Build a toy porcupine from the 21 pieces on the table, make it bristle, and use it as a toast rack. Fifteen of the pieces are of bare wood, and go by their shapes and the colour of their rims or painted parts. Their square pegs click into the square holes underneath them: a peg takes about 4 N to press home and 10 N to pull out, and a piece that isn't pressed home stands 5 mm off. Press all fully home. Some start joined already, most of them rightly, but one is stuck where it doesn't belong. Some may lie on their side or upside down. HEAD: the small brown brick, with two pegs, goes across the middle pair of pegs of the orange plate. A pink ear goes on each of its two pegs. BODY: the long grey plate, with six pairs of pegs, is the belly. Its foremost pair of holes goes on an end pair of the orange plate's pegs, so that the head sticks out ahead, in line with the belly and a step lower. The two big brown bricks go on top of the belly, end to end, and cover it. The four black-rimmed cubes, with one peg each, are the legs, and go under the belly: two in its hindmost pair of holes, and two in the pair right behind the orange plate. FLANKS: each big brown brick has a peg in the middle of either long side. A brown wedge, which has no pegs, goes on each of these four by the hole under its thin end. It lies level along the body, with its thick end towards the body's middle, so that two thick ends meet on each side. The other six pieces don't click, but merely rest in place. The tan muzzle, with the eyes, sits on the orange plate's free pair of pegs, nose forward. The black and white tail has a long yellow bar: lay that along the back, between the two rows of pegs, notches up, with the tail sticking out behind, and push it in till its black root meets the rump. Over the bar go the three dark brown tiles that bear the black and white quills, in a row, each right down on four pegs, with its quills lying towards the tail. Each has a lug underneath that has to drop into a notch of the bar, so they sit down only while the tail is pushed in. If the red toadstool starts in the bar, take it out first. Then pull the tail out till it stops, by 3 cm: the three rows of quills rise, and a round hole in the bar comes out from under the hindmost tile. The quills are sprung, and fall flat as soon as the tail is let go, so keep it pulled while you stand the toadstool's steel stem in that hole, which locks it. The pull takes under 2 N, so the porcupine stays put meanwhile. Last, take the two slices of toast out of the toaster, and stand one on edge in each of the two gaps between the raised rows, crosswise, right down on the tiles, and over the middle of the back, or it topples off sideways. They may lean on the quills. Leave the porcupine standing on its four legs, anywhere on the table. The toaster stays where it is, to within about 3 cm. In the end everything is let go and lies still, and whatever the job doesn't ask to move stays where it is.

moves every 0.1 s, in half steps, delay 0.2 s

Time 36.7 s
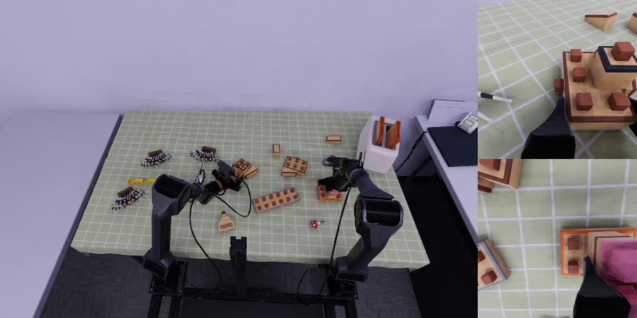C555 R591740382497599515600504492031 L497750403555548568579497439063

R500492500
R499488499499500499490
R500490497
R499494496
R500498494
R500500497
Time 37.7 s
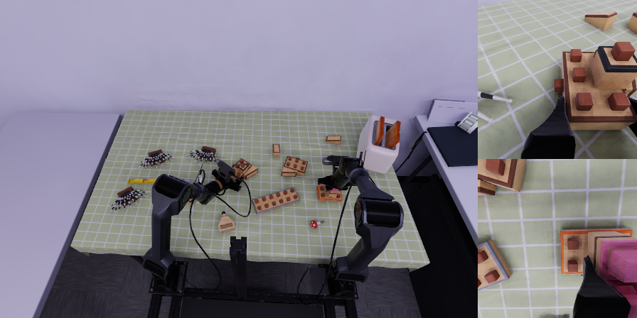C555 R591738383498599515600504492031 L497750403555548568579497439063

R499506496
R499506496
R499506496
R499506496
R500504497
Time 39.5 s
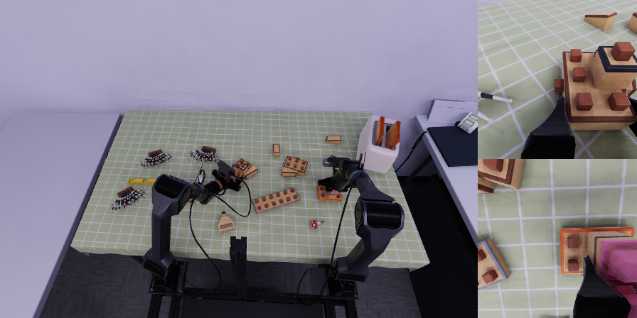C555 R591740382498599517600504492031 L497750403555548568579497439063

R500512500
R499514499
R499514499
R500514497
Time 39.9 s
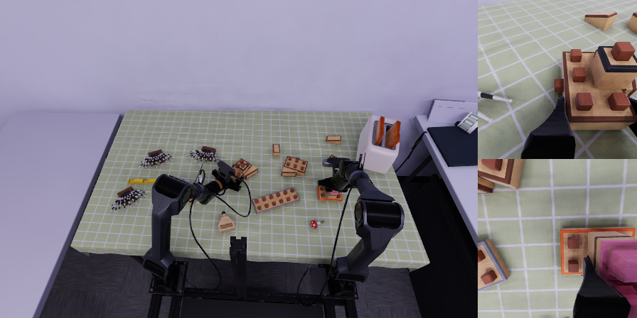C555 R591740382498599517600504492031 L497750403555548568579497439063

R500512497
R500510497
R500510497
R500510497
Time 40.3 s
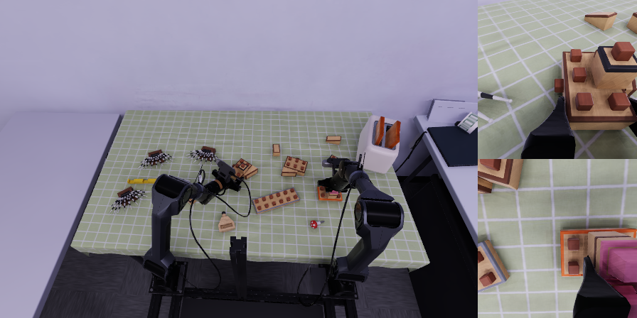C555 R591741382498598517600504492031 L497750403555548568579497439063

R500508497
R499504499
hold
hold
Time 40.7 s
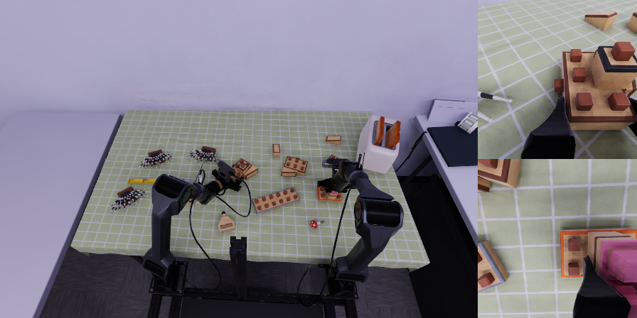C555 R591742382497599516600504492031 L497750403555548568579497439063

R500508494
R499514490494500500490
R499520484492500500490
R497526480490500501490
R498532475487500501490
R496538470484500501490
R496542465483500503490
R495546460482500501490
R495548457480500503490
R494552453479500501490
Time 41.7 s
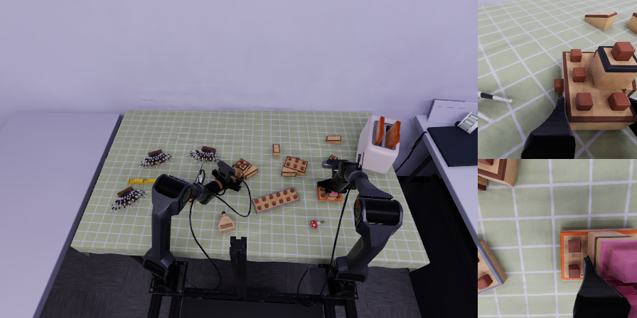C555 R591743382497599516600504492031 L497750403555548568579497439063

R495550455479500501490
R494550456479500501490
R495540466484500501490
R496528476489500500490
R497520483492500500490
R499512490497500500490
R499506496499500499490
R499498504503500500490
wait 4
R500500503501500499515 L500484500
R500500503501500499515 L501468501
R499488499500500500513 L497450506508504511490
R499476493 L494436511518508521490
R499450487 L491422517528510529490
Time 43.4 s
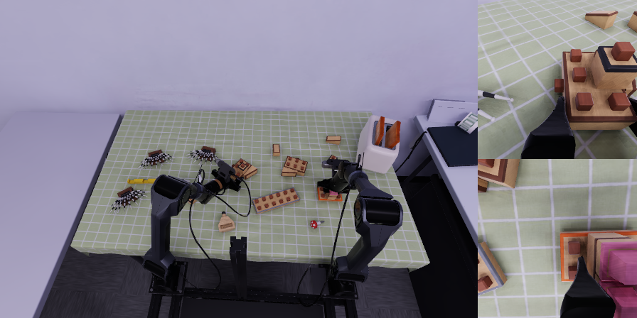C555 R591743382497599517600504492044 L497749403554550567579497439063

R499426484 L488414520532510533490
R486412494501488496505 L484408515532508536490
R474412505506476492505 L480402511528506537490
R462416509511466489500 L482398501524506536490
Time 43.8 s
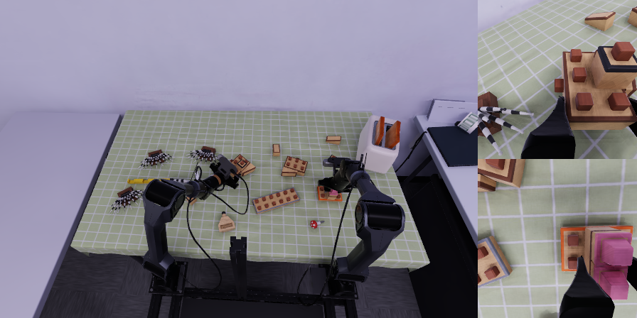C555 R591737381497599517600504492046 L494742404549552570574518435063

R456420512514460486500 L482398493521506533490
R452422508516458485500 L489402480515508527490
R448424506516458485500 L493406470511512526490
R445428503519458485500 L503408460508516520490
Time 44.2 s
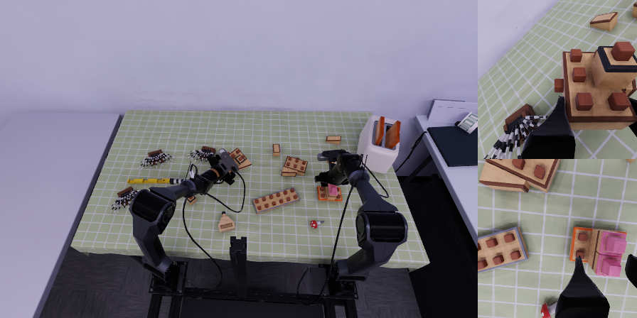C555 R584725382498597523600500508049 L489730403540555573564540435063

R443430502519458485500 L509410455507520516490
R441432499521458485500 L518414449507524510490
R439432498523456486500 L522418445508526509490
R439434495523456486500 L526420444508528506490
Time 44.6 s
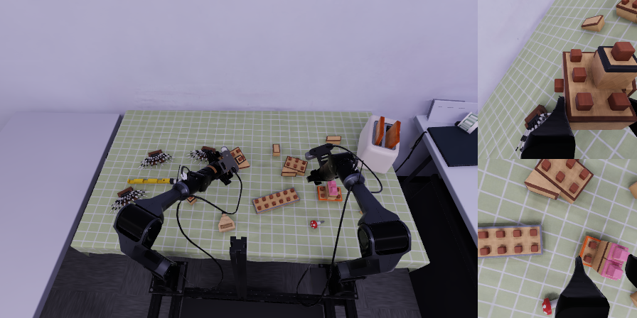C555 R573716383498595532595492531049 L488719396540559570551549430063

R436434495524456488500 L529422444510530504490
R435434493527458488500 L531424442513532502490
R435434493528458489500 L532424441514534500490
R435436491530458491500 L533424440517536500490
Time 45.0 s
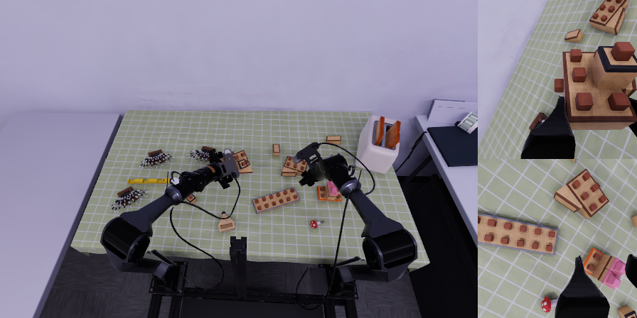C555 R561708381494591540584483551049 L491709386548560564536553424063

R437438486528458492500 L533426437518538502490
R435440482528458492500 L532428438521540502490
R435446476527458490500 L531432440525540503490
R437448472528458492500 L526438447530540505490
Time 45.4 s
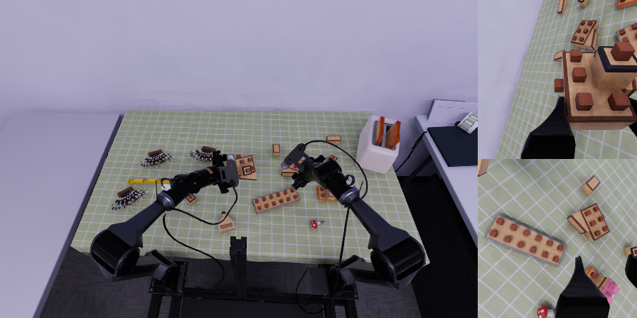C555 R549699378487585551569471566049 L495701376559557557518559422063

R438448471527458493500 L523442452531538506490
R440448467528460495500 L515456469523524503490
R438448465528460495500 L510468482513512499490
R441450462530460496500 L506476492507504496490
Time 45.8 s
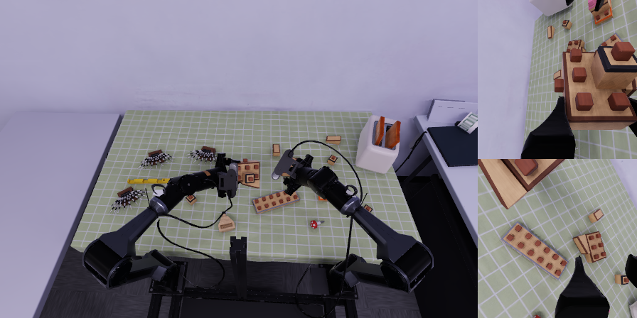C555 R538693373476578557551460576049 L498694369568553551498570429063

R443452461530460496500 L504478496503502494490
R443452458530458496500 L503478497503500494490
R444454457528460498500 L503478497503500494490
R465464470521472499500 L501482499
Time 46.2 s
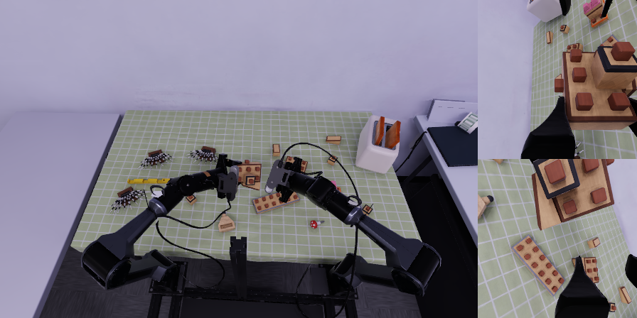C555 R527687365463570561533449579049 L499694367569553550495572431063

R471468473520476500500 L503488500
R471470473520476500500 L503494500
R471470473521476499500 L501496501
R479472478517482500500
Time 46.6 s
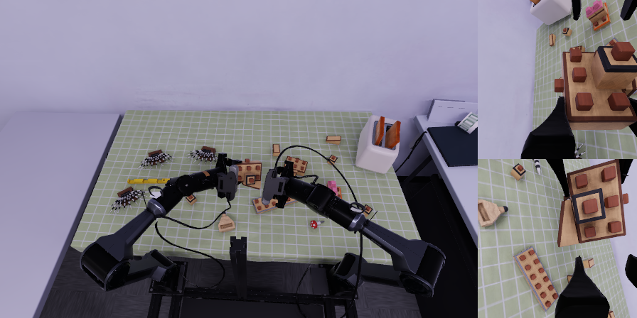C555 R520683359453564560519440578049 L499691367570551550496573432063

R485476484516486499500
R486478486513488499500
R486480488513488499500
R489480489513488499500
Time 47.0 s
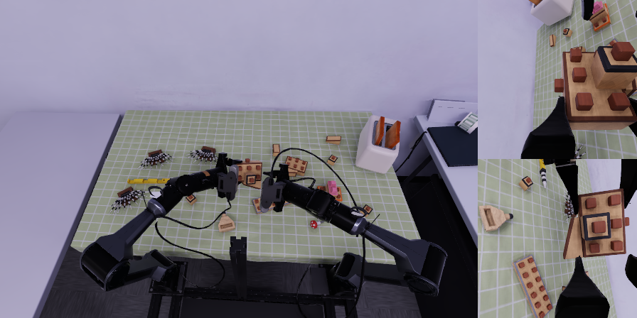C555 R516681355447560560511435575049 L499691367570551550496573432063

R489482489511488500500
R489482489511490500500
R489480489511490500500
R493482493510492502500
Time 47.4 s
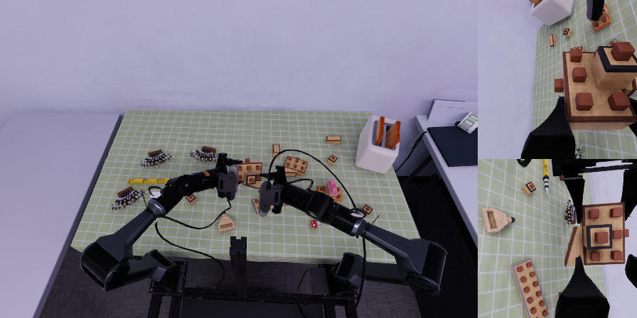C555 R513680353444558559505432573049 L499691367570551550496573432063

R499484496507496502500
R501486499506498500500
R504486499
R504486499
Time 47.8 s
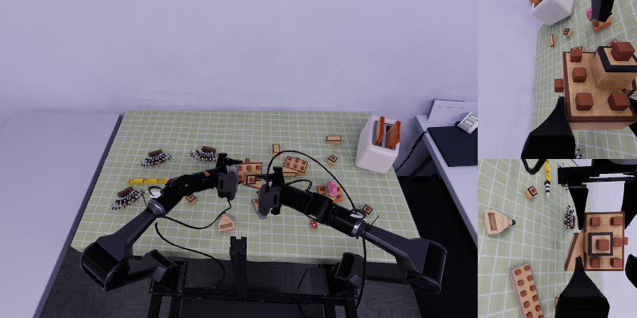C555 R512680352442557558502430571049 L499691367570550550496573432063

R504486499
R504488501
R504490501
R503494500
R501494501
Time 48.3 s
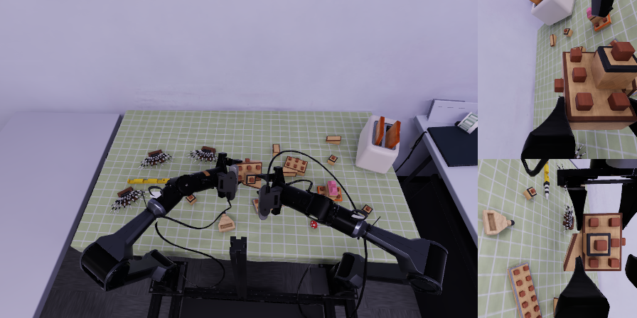C555 R512679352441556558502429570049 L499691367570550550496573432063

hold
hold
hold
hold
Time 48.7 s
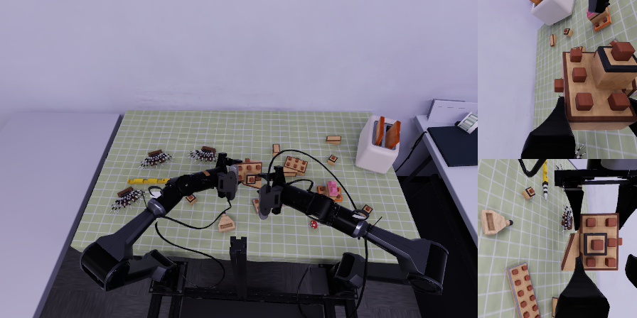C555 R512678352441555559502428570049 L499691367570550550496573432063

hold
R493508507499500501500
R486516514499500504500
R477520519
R473524524
R476528521
R479526518
